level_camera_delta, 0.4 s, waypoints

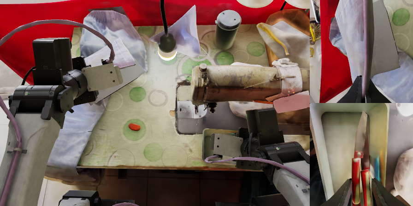R 187 759 185, -11 94 33, 11 -32 94, 20. L -202 579 329, 5 77 64, 20 62 -76, 2. Camera 859, -6 92 39, 100 6 0

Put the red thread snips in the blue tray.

R535526507506494502489 L500500500500500500498
